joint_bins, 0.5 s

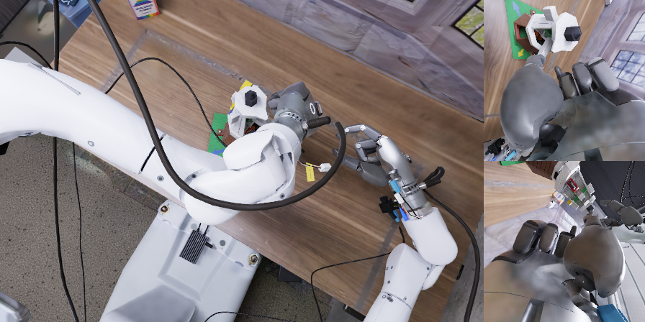R joints -22 -47 -31 -53 51 40 61, 583 -229 316, -23 96 -19, -97 -24 -2, 24, tips -36 -149 236, -34 -181 237, -13 -152 139, 9 -147 136, 26 -157 126. L joints -53 3 105 -99 17 56 -66, 552 -94 338, 9 45 -89, 99 -16 2, 29, tips -36 139 238, -35 176 237, -12 143 142, 9 141 144, 23 151 131. Camera 318 -134 956, 20 11 -97, 48 -88 0

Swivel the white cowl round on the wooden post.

128 128 128 128 128 128 128 73 128 128 128 128 128 128 128 128 128 128 128 128 128 128 128 92 133 128 89 95 155 128 85 128 128 128 128 128 128 128 128 128 128 128 128 128 128 128
